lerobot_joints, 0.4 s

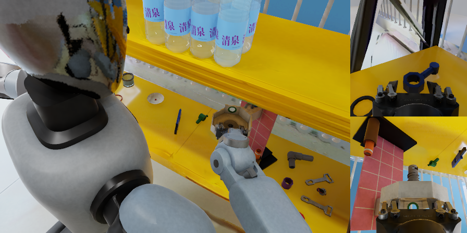R joints -5 37 -46 130 -100 26 -35, 463 21 251, 65 57 -50, -66 75 0, 56. L joints 87 -28 -25 -90 -92 -25 -64, 277 751 29, 21 85 -49, 97 -25 0, 63. Camera -61 -361 924, 42 56 -71, 80 -60 0
{"right_j1.pos": -4.9, "right_j2.pos": 37.2, "right_j3.pos": -45.5, "right_j4.pos": 129.6, "right_j5.pos": -100.3, "right_j6.pos": 25.9, "right_j7.pos": -35.3, "right_grip.pos": 54, "left_j1.pos": 86.7, "left_j2.pos": -28.1, "left_j3.pos": -25.1, "left_j4.pos": -90.2, "left_j5.pos": -92.0, "left_j6.pos": -25.1, "left_j7.pos": -63.5, "left_grip.pos": 61}

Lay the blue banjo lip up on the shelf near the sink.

{"right_j1.pos": -2.6, "right_j2.pos": 31.9, "right_j3.pos": -42.0, "right_j4.pos": 135.7, "right_j5.pos": -93.9, "right_j6.pos": 28.4, "right_j7.pos": -36.7, "right_grip.pos": 54, "left_j1.pos": 82.7, "left_j2.pos": -30.1, "left_j3.pos": -22.9, "left_j4.pos": -85.2, "left_j5.pos": -91.3, "left_j6.pos": -24.2, "left_j7.pos": -60.3, "left_grip.pos": 51}
